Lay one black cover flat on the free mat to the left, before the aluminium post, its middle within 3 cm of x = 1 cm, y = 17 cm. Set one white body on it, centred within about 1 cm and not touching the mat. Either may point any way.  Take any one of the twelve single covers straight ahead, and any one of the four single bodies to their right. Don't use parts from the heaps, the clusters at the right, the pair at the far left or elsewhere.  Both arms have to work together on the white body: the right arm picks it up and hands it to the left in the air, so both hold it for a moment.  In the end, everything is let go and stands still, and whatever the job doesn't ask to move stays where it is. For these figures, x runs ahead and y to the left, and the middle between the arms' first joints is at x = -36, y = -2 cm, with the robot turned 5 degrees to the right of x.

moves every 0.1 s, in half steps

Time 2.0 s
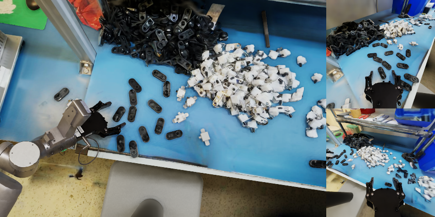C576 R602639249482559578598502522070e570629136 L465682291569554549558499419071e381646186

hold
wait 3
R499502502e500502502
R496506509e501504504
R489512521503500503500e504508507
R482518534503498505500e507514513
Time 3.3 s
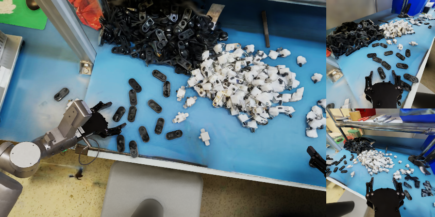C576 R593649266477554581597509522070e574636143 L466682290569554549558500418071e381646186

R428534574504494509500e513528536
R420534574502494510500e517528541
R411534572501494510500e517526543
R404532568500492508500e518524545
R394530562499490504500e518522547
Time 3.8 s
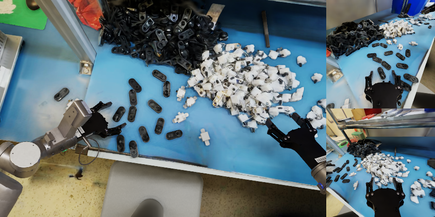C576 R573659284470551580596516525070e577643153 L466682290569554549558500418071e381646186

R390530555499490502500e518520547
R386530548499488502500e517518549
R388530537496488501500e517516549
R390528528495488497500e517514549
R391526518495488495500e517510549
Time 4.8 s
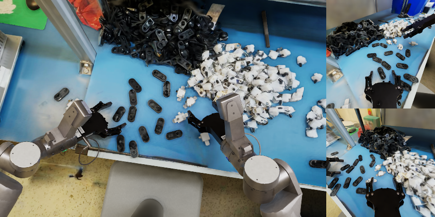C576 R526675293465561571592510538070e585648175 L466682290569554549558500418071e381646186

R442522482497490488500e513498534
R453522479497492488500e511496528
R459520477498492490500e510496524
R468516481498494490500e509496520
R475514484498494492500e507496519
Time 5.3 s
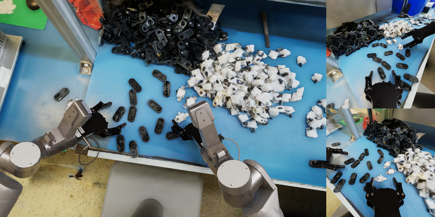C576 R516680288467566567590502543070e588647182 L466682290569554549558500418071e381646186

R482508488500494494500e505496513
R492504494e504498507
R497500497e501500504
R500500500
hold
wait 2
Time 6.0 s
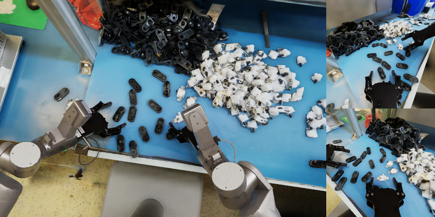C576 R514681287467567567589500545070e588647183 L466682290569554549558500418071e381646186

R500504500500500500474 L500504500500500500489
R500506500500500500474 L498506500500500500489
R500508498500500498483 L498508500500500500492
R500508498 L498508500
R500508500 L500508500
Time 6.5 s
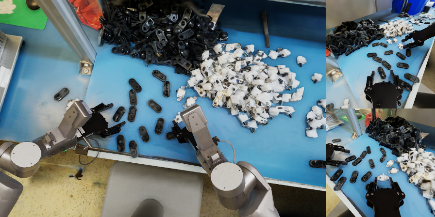C576 R514682287467567567589499545044e589647183 L466683291569554549558500418060e381646186

R500508500e510492506 L500508500
R500506500e512490505 L500508500
R502508501 L498508500
R502508501500498500500 L498508500
R502508500 L500508500
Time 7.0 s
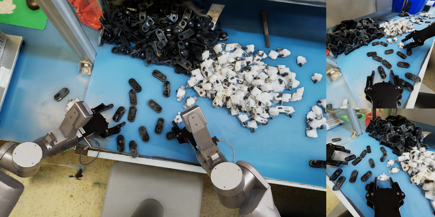C576 R514684287466567566589500545044e590646184 L465685291569554548558500418060e381646186

R504506501 L500508500
R500506500 L500508500
R500508500 L499508502
R500508500 L500508502
R500506500 L500504502
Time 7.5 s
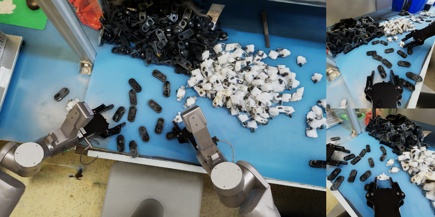C576 R514685287466567567589500545044e590645184 L465687291569554548558500418060e381646186

hold
hold
hold
R501502498498500500460 L500502500500500500460
R501502498498500500460 L500502500500500500460
R502500500500500500469 L500502498500500500460
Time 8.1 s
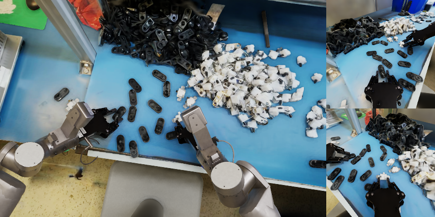C576 R514686287466567566589500546024e590645184 L465687291569554549558500418025e381646186

R502500501500500500477 L500500498500500500472
R502500501500500500477 L500500500500500500480
R502498501500500500477 L500500500500500500480
L500500500500500500480
R496478501503494497490 L496480501
R492458502505488497490 L492460502500502500490
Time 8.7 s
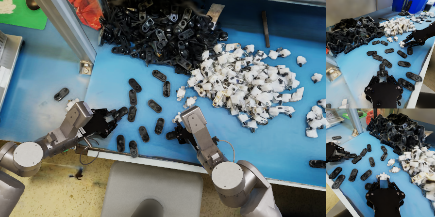C576 R513684286465567565588499548024e591644185 L465685291569555548558500418021e381646186

R479444507513478493490 L481446507500506500490
R470444510516470490490 L468448510500508500490
R479466505511480493490 L474468513
R495484505504494499490 L489488507
hold
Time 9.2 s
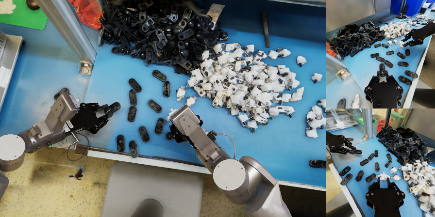C576 R509676287458564564579492560024e595641190 L460677292570555546555500416021e378644188

hold
R502498501
R500498502
R500498502
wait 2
L481510505e500498494
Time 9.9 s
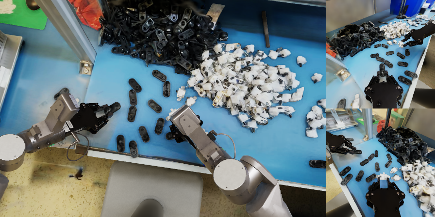C576 R509676287458564564579492561024e595641190 L461677292570554546554500416021e378644188

L436532515e501492481
L395550517e503488470
L400546511e503488472
L445526504e502494485
L484508500
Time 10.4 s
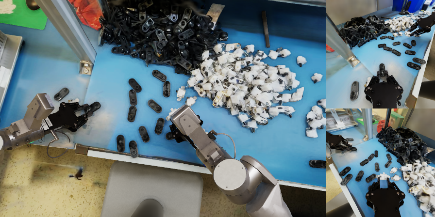C576 R509676287458564564579492561024e595641190 L444684295570554545554500416021e378642184

hold
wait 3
L500506500
L500508500
L500512500
L500512500
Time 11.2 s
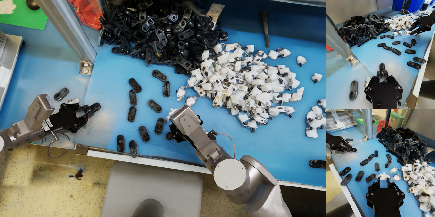C576 R509676287458564564579492561024e595641190 L444686294571555545554500416021e378642184

L500510502
L500508502
L500504502
hold
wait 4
L500502500500500500540
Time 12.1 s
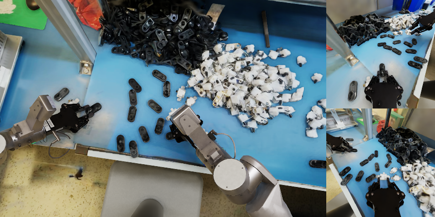C576 R509676287458564564579492561024e595641190 L444687294571554546554500416024e378642184

L500502500500500500540
L498502500500498500540
L498502499500498500521
L500502498500500500508
hold
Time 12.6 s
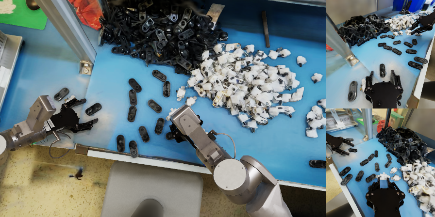C576 R509676287458564564579492561024e595641190 L444687295570554546555500416067e378642184

hold
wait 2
R492494502503494497490 L504490499502506501500
R483486504507488494490 L509480502507512502500
R469478508511478493490 L524464504514520505500
R459472510512472491490 L535456508520524505500
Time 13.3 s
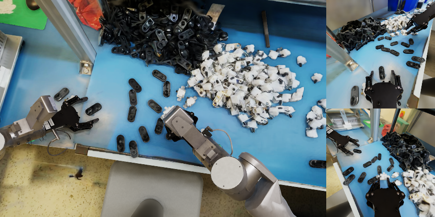C576 R504672288452562562571486569024e595640195 L447683295573553542546507412067e376642187

R460470514514470490490 L543452507521528503500
R458468515514470490490 L545456507519528503500
R460468514514470490490 L544458509520528505500
R458466515514470490490 L545458507520528505500
R459466517514470490490 L545458507519528503500
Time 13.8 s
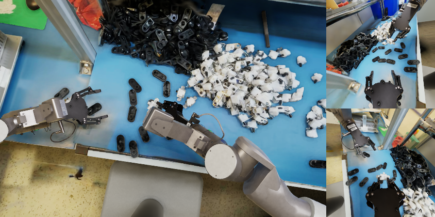C576 R493664291442560555548472583024e596636208 L458672296581549532523524406067e372642199

R456466515514470490490 L545458507519528503500
R458468515516470490490 L544460509520526505500
R456468515516468492490 L546458509520528505500
R458468515514470490490 L548458508519528503500
R458468515514470490490 L546458509522528505500
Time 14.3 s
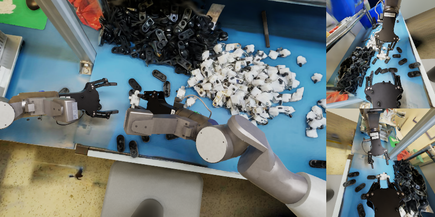C576 R482656294432559544521458588024e594631221 L469663298585548520499540409067e371642213

R466472513513476493490 L537466507517522504500
R478482512509484494490 L526474506513516501500
R487492505503490497490 L513488503506508500500
R494498501 L506494500e497494511
L504498499e495494505
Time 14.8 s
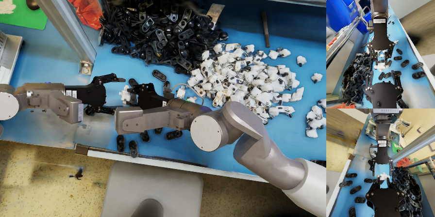C576 R478652296430559540510453588024e592628227 L473659299586548516490547412067e372642220

R500504498
L501496498
hold
hold
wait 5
L501494498
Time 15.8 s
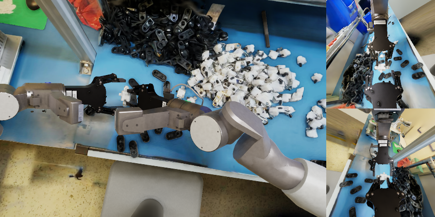C576 R478653296430559540510453588024e592628227 L474659299586548516490547412067e371642220

L505490495496500501500
L510482489494502501500
L513476486494502501500
L512478489e489484515
L508484490499502502500e487482514
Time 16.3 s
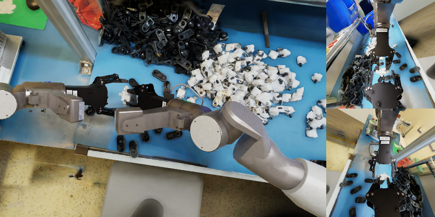C576 R478653296430559540510453588024e592628227 L476654297586549513489543410067e371640223

L503494495
L503498497
hold
hold
hold
L500500498500500500460
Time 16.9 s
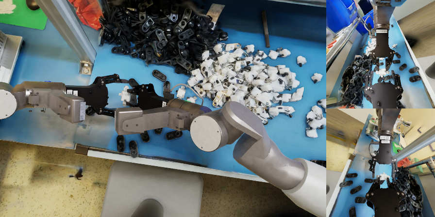C576 R478653296430559540510453588024e592628227 L476654296586550513489543410062e370639223

L500500500500500500460
L500500500500500500460
L500500500500500500460
L500500502500500500460
L500500502500500500460
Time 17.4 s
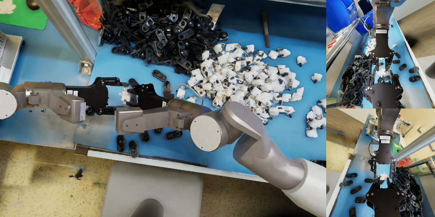C576 R478653296430559540510453588024e592628227 L476654296586550513488543410053e370639223

hold
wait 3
R500500500500500500514
R500500500500500500509
R500500500500500500507
hold
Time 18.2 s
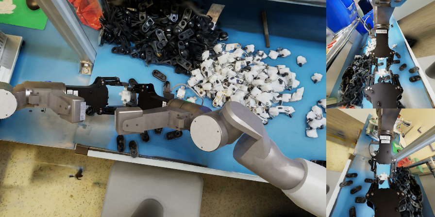C576 R478653296430559540510453588032e593628227 L476654296586550513488543410053e370639224

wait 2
R518482489
R536464480
R550450477
R554444478
R534464487
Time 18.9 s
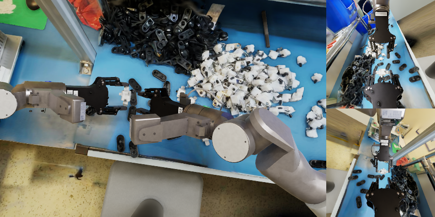C576 R487644290429559539510454588032e599623221 L476654296586550513488543410053e370639223

R515486500
hold
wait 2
L499502502497496497490e506508490
L492512508490484492490e519530468
L477530516481470488490e539552436
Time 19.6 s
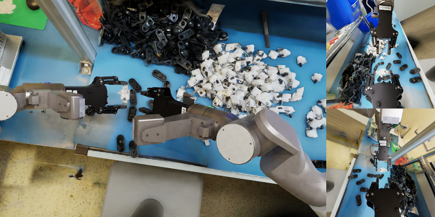C576 R488643290430559539510453588032e600622220 L475655298586548518497539408053e373643218

L457552517471456485490e556564405
L427576513463444485490e569558377
L399598499456438489490e576542363
L383606480455438495490e573520368
L392596466462448497490e562504387
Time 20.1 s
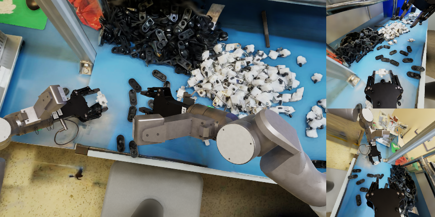C576 R488643290430559540510453588032e600622220 L455675300576550541542510410053e388654193

L428564469475468500490e541496427
L469528485490486501490e517496471
L495502495
hold
hold
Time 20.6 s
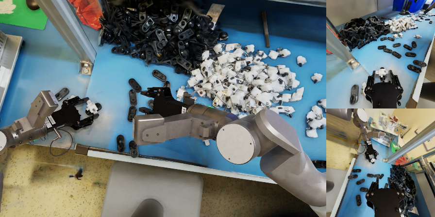C576 R488643290430559540510453588032e600622220 L446683296570555546555500416053e394653183

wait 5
L500504500
L502508500
L502512500
L502512500
L500512500e490494501
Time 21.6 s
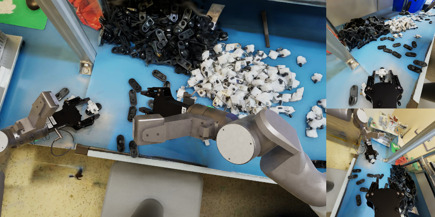C576 R488643290430559540510453588032e600622220 L447684296570554546555500416053e394653183

L500512500e488494501
L499512496
L500500500500500500490
hold
hold
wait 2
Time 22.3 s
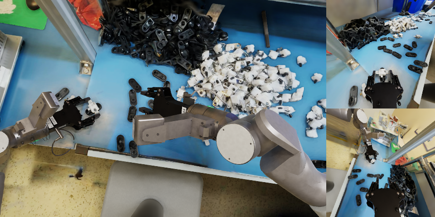C576 R488643290430559540510453588032e600622220 L447684296570554546555501416053e393653183

L500502500500500500518
L500502500500500500518
L500502500500500500515
hold
hold
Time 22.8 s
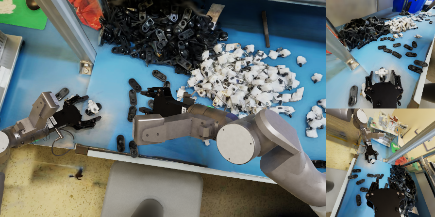C576 R488643290430559540510453588032e600622220 L447684296570554546555501416069e392653183

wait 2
L495486497
L490474494
L483448490
L478430485
L476430488
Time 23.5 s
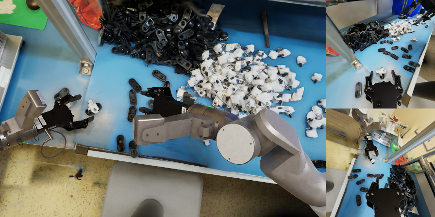C576 R488643290430559540510453588032e600622220 L444673294571553546554500416069e390651182

L479442489e466474496
L488468495e472480497
L493492498
hold
hold
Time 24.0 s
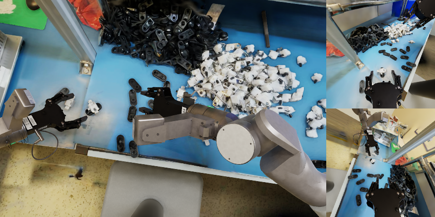C576 R488643290430559540510453588032e600622220 L442668293571553546555501416069e387648181

hold
hold
hold
hold
hold
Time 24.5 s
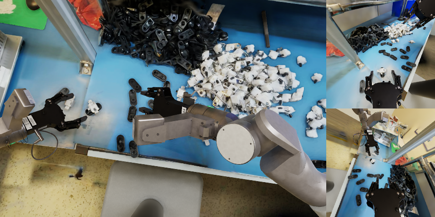C576 R488643290430559540510453588032e600622220 L442668293570554546555501416069e387648181

hold
hold
hold
hold
hold
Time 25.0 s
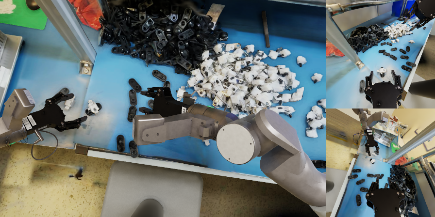C576 R488643290430559540510453588032e600622220 L442668293570554546555501416069e387648181

done
